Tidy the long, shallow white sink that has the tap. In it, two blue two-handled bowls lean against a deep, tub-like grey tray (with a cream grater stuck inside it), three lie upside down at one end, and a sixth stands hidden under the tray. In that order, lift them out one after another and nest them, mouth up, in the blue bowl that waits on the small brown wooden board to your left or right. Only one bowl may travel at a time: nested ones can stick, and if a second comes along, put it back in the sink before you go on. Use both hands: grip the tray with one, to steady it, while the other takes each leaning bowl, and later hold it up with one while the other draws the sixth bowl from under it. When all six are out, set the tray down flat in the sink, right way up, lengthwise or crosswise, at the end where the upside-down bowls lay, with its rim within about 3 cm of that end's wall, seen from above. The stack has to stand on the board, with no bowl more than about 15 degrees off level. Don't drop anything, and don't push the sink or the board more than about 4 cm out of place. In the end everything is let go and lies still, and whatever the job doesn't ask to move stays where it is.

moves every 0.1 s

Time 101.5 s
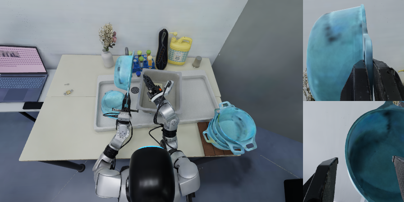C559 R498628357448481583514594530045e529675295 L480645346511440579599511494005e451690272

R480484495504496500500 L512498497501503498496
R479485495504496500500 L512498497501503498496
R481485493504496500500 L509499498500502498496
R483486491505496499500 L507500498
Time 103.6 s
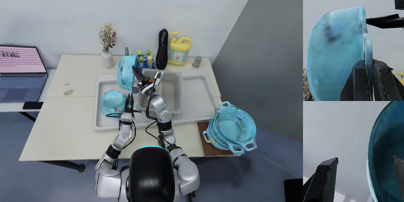C559 R486620362443472578510591540045e526668299 L483644345512439578599509492005e453690273

R496500512
R497500511
R498499510
R498499509
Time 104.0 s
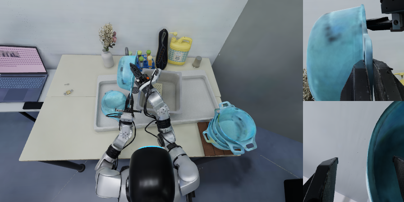C559 R484620365443473578510591540045e525665300 L483644345512439578599509492005e453690273

R500499507
R501499507
R501499507
R502499505
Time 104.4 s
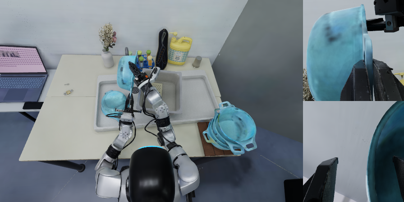C559 R483620367443473578511591540045e525663300 L483644345512439578599509492005e453690273

R503500504
R504499502
R503499502
R503499502
R503499502
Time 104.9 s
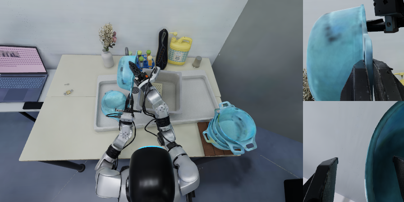C559 R483620368444473578511591539045e525663300 L483644345512439578599509492005e453690273

R502499501
R502499501
hold
hold
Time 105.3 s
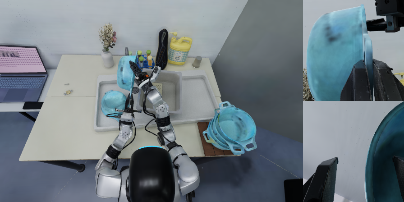C559 R483620368444473578511591539045e525663301 L483644345512439578599509492005e453690273

hold
hold
R499500500500500500460
R500500500500500500460
R500500500500500500470
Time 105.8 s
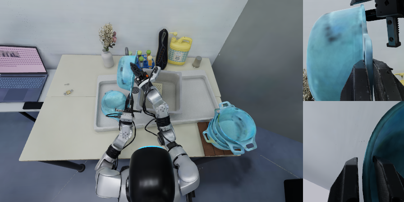C559 R483620368444474578511592539009e525663301 L483644345511439578599509492005e453690273

R500499499501500500489
R500498499501500501493
R500498499501500501493
R500499499501500501493
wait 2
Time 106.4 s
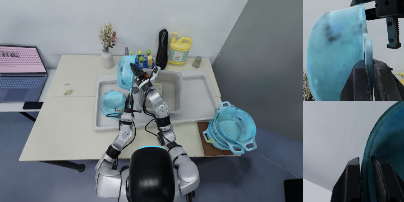C559 R483620368444473578511592539008e525663300 L483644345511439578599509492005e453690273

hold
hold
L500500500500501500540
L500500500500501500540
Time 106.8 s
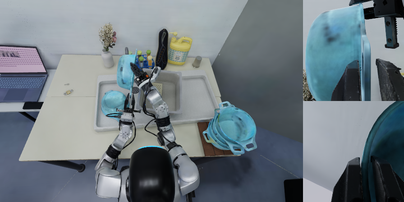C559 R483619368444472578510591540007e525663300 L483644345512439578599509492025e453690273

L499500500500500499540
L499501501499499500540
L499501501499499500534
L499501501500500500519
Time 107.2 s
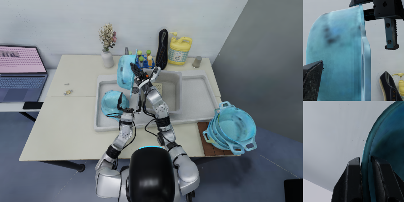C559 R483620368444473578510591539007e525663300 L483644345512439578599509492079e453690273

L499501501500500500505
hold
hold
hold
L499508492
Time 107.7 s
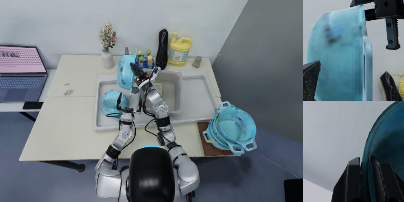C559 R483620368444473578510591539007e525663300 L483645345512439578599509492081e453691272

L497514483
L498521474501501503500
L499522470502503505500
L500519474502503506500
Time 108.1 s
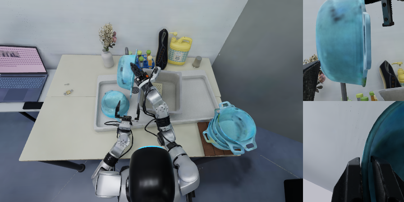C559 R483620368444473578510591539007e525663300 L481654338514442580599512492081e450692263

R509502499503501497493 L502517484502506511500
R518504498505502494493 L504518493501508517500
R529507495508504491493 L503521500499508519500
R533506492510504490493 L501519503498506517500
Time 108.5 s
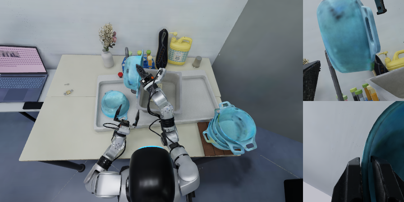C559 R491623368446473579520588544007e530666300 L482660335533446578593532483081e444690260

R530505490510503490493 L500515504498505513500
R530503488510503490493 L500514504499505513500
R532504486510503490493 L499514504499505514500
R533504487509503490493 L498514504499504513500
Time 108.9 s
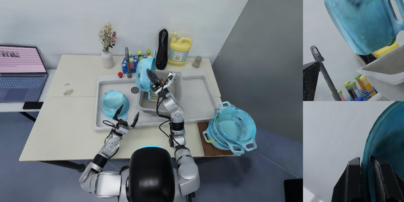C559 R503626365446472579535578552007e540671299 L482666337547455576585548476081e440687261

R534503486509503490493 L498513505498504513500
R535502485509504490493 L497513505498505514500
R535503485509504491493 L497512505498505514500
R536502483508504491493 L496512504498505513500
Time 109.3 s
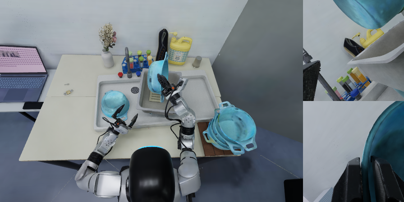C559 R515628360446471579548566557007e551674295 L482670338558466574573561470081e436683263

R538502482508505490493 L496512504498504513500
R538501482508505490493 L496513504498504513500
R538500480508505491493 L495512504498504513500
R539499479508505491493 L494512504498505514500
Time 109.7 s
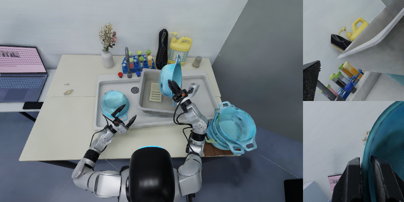C559 R527630354446472579561553560007e561675289 L481675339568479570560571464081e434680265

R540499479508506490493 L494512503498504514500
R540496478507506490493 L493511504497504514500
R541494478507507489493 L493511504497504515500
R538492479507507490493 L493510504498504514500
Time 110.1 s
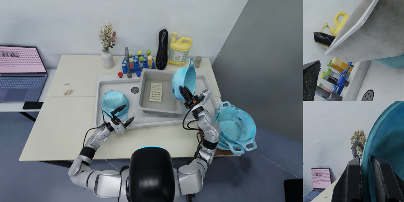C559 R539631347446475580571537560007e570674281 L480679340575494566543580458081e432676267

R538489478507507490493 L491510503497504514500
R539487477507508489493 L490510503497504515500
R537487480506509490493 L491509503498503514500
R536483479506509489493 L490508504498503514500
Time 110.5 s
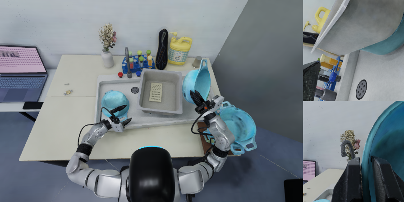C559 R549628339447477582579522558007e577671274 L478683341578510561526584453081e430673269

R537480478505510487493 L489510504497504516500
R535481480505510489493 L489508504497503514500
R534478481504510490493 L488509503497503514500
R534475479504511489493 L487509503497503515500
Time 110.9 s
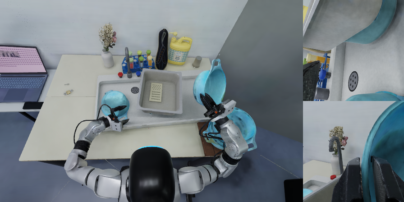C559 R557622332449482584585505552007e582665268 L476687341579527556507585448081e429669272

R532475481504511490493 L487507503498503514500
R532476479503511490493 L487508503497503515500
R533474477502511488494 L485508503497503516500
R530477482501511490493 L486506503498502513500
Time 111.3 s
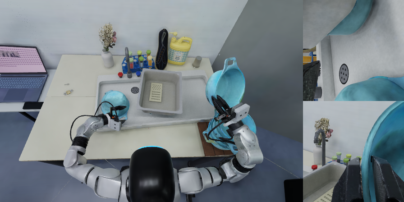C559 R565616325455489588589488544007e585656263 L473691341575543550488583445081e429666275

R531483481499511489493 L485507502497502515500
R533488479496511487493 L484507502496503518500
R535498480491512486493 L484507503496504521500
R533505482489511488493 L484508503495504522500
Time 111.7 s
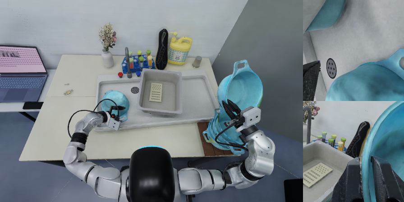C559 R572615320461502592589477539007e587649258 L469693341568559544470577443081e430663278

R528518487486510491493 L486508503495503522500
R524524491484509492494 L487507504495503522500
R521529494483508493494 L490506504495503521500
R519532495483507493494 L493505504495503520500
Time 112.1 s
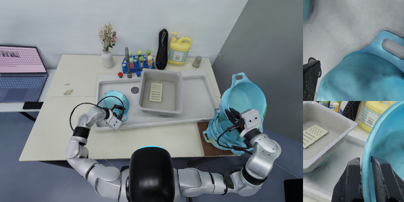C559 R579627316470530590589476538007e586646252 L466696342550580534444559442081e432659283

R515520496489506495494 L493504503496500514500
R517520494491505496494 L495502503496500512500
R519523492491505496494 L497500504497501513500
R521527491490506496494 L499499505497502513500
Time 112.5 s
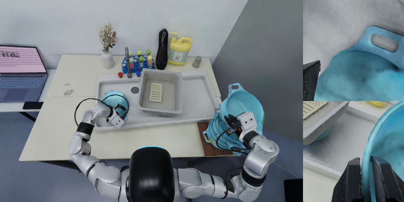C559 R583637314474545585589478539007e586647249 L466698342536589527433545442081e434658287

R516515494494505496494 L496499504498500509500
R515509494497504497494 L497500504497500511500
R516508493499503498494 L498500505497501516500
R515506494500503498494 L499499505498501512500
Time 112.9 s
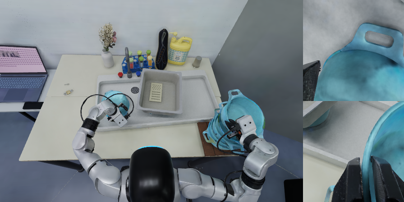C559 R586643311476550583589478539007e586649246 L466698342523595522424532443081e438656291

R511500497501503498494 L497501504497500514500
R509496499501503498494 L498502505496501517500
R508497499501504499494e499494494 L500504506496502520500
R508496499501504499494e499493493 L496507505496501518500
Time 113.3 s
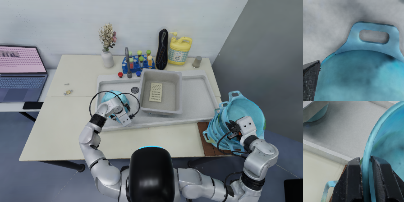C559 R587644311477551583589478539007e586649245 L467700343507598518418515445081e443655295

R506494500502503500494 L495508504497500515500e516491511
R505493501503502500494 L495506504498499510500e510490507
R504497500 L497506503499499505500
R502498500 L499508502499499502500
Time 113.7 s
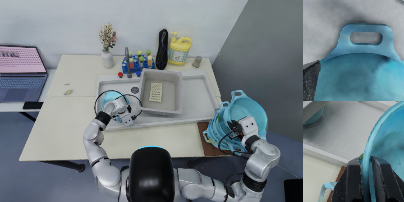C559 R589643311479550584590477537007e586648244 L466703343492599514415501447081e447653298

L500505503
L499503504501499502500
L499501503
L499499503
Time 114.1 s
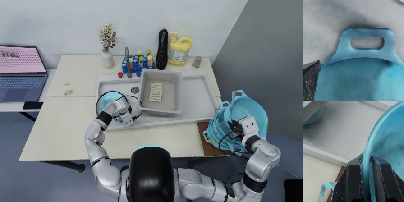C559 R589643311479550584590477536007e585648244 L467705343490599513415499448081e449654298

L498498503
L498498503
L498498503
L499498503
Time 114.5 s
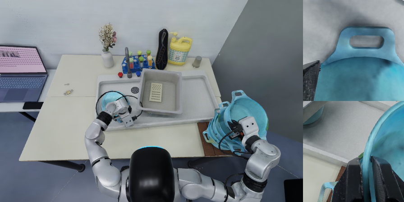C559 R589643311479550584590477536007e585648244 L466705344490599513415498447081e449654298

L500498502
L501498502
L501498501
L500498501
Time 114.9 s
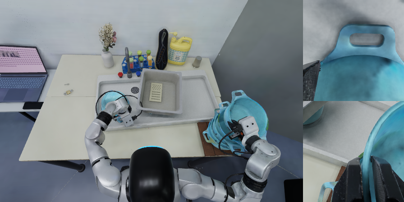C559 R589643311479550584590477536007e585648244 L466705344490599514416499446081e449654298

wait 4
R501512500495500498494 L496509501500501500500
R501521500491500497494 L494516502500503500500
R501523500490500497494 L493518501500503501500
R501520501492500497494 L495518499499503501500
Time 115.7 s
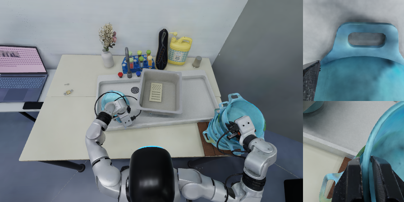C559 R589648311480557580590478539007e585647243 L465708345491598515415500448081e449655299

R501517501494501497494 L497517499
R500516501495500498494 L498515498
R501513501496500498494 L498513498
R502512500496501499494 L498512498
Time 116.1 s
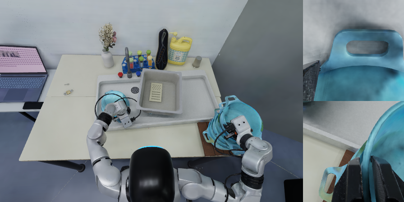C559 R589653311481562576589478540007e585648243 L464712346491598516414501449081e450656299

R501509500497501499494 L498510497
R500509500 L498510497
R500509499 L500510497
R500510499 L499510497
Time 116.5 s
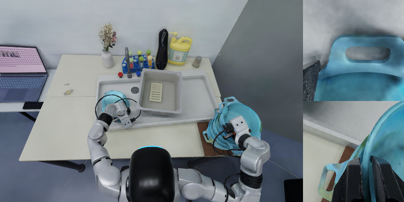C559 R589655311482563575589478540007e585648243 L464714346492598516414501449081e451657299

R500507500 L499508497
R500506500 L499506498
R500505499 L499504498
R500505498 L499504497
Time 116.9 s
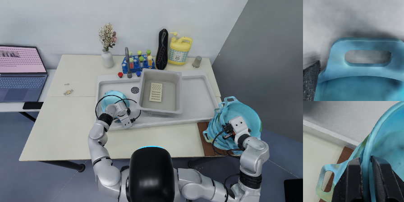C559 R589655312483563576589476540007e585649243 L464715346491598515414501449081e451658299

R500504498 L500503497
R500504498 L499503497
R500504498 L499503497
R500503498 L499503497
R500503499 L499503498
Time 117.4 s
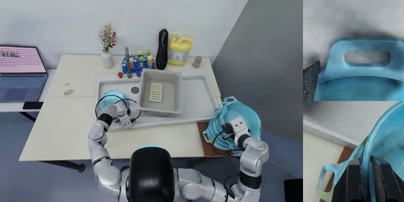C559 R589656312482563576589477540007e585649242 L464715346491598516414500449081e451658299

R500503499 L499503498
R500502499 L499503498
R500502499 L500503498
L500503498
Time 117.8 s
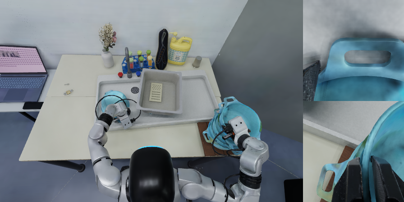C559 R589656312482563576589477540007e585649242 L464715346491598516414500449081e451658299

L500503498
L500503498
L500503498
L500503498
L500503498
L500503498
R500497500500500499522 L500503498499500501460
R500495500500500499522 L500503498499500501460
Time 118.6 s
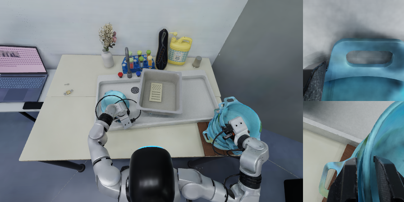C559 R589657311482564574590479540019e585649242 L464715346491598516414501449070e451658299

R500488498502499499516 L500503498499500501460
R501481495505499499500 L500503497499500501460
R503472493512500501500 L500503497499500501460
R504466492517500502500 L499503498
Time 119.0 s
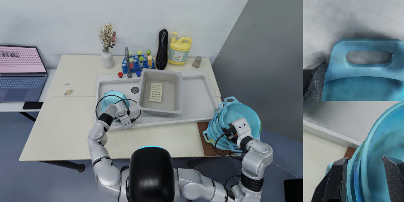C559 R589652309480559578590479539027e585649241 L464715346491598516414500449070e451658299

R503470494516500502500 L499500498499501501490
R501477496512499501500 L499497497
R500486499507499500500 L498487498499504500490
R499491500504499499500 L496477498500507500490
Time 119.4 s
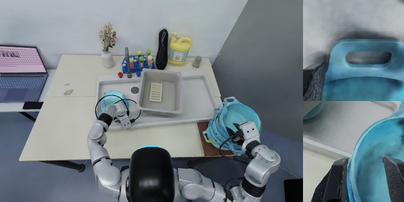C559 R590646307480550584591477535027e585651240 L464715345490598515413499450070e450657299

R499494501 L494468499500512499490
R499495501 L496462500502516498490
R499496501 L498467491502518498490
R499496501 L496476481502518498490
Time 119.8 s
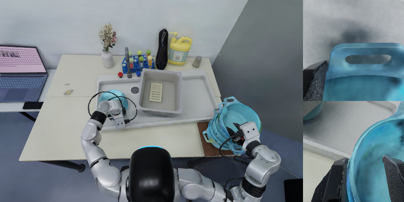C559 R590646307480549585591477535027e585651240 L459705341492598515406497467069e445652296

R499496501 L501485470501517498490
R499497501 L505490466501516497490
Re499496496 L508492477502511497490
Re499496496 L510493481502507497490
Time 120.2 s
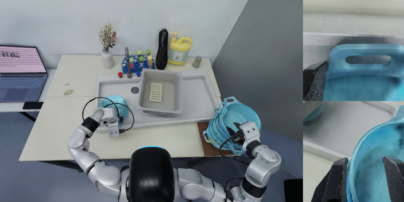C559 R590645307479548585590476536027e584651240 L458703330494599515402497483068e435650289

L509493483502505497490
L505494481502503497490
L506494485502503497490
L507495489502502497490
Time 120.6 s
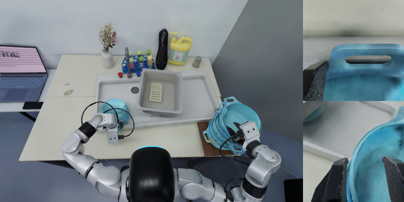C559 R590644308479548585590475536027e584650240 L458703323496599515401498487068e431650285

L506497492502501498490
L504498494503500498490
L504498495502501498490
L503499495
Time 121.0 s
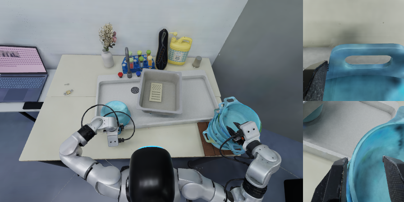C559 R590644308479548585590475535027e584650239 L459703320497599515401498488068e430650283

L503498497
L502499499
L502501500
hold
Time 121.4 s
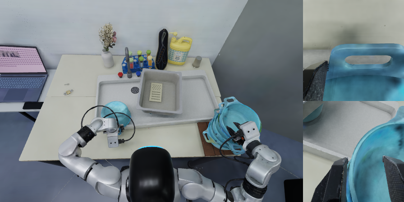C559 R590645308479548585590475536027e584650239 L460704319497599516401499488068e429650282

Le499496499
Le500496500
hold
hold
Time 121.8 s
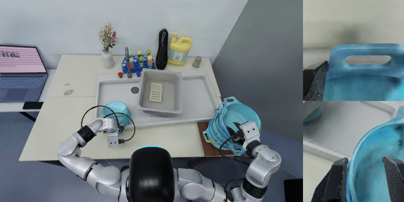C559 R590645308479548585590475536027e584650239 L460704319498599517401500488068e429649282

hold
R493496508502500504517 L500500499500500500514
R486492517505501507517 L500500499501500500510
R484493529507502513509 L502488498501500499508
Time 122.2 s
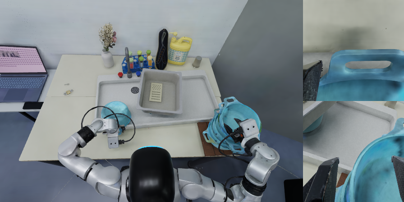C559 R587641312478542588592478533043e585651243 L460704319498599516401499489078e429648281

R486498535507502517500 L503475499
R491503527504502514500 L504476499
R491505528504502514500 L518485502504499492500
R487503532506501515500 L530491506507497486500
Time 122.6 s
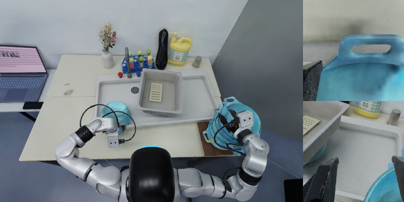C559 R584640321475531592595489529044e586653249 L461698318499598518401501489078e429646281

R488502527505500513500 L528493507507497487500
R483503527504499513500 L526495509508497488500
R479501529505499514500 L527496510508497488500
R477498527506498513500 L524497509507497489500
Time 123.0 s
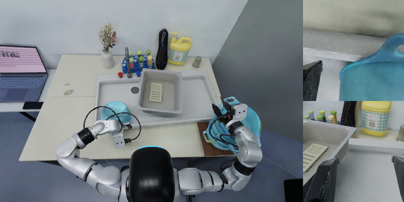C559 R578639332471516594596505528044e586658258 L472697320515595527403519485078e429648281

R474500526505497513500 L521496509507497490500
R470499527505497514500 L519497508507496490500
R468497525506496513500 L518498508506497490500
R464497523504495513500 L516498508506496491500
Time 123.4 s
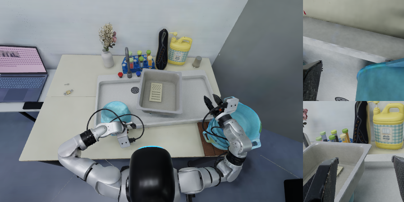C559 R570638341468505595593519530044e583663266 L478698322524591533406531483078e429650281

R461497522504495513500 L515498508506496491500
R461496520504495513500 L514498507506496491500
R459498517503495514500 L513498507506496491500
R457497516503495514500 L512499507506495491500
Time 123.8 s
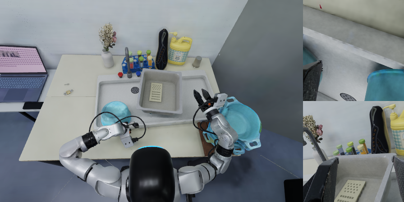C559 R558638348465496594587535534044e578669274 L482699324531587538411541480078e429653281

R457496514503495514500 L511499507506495491500
R456495512502495513500 L511499507506494491500
R454495511501494514500 L511500507507494490500
R455494509502494513500 L510500507506494490500
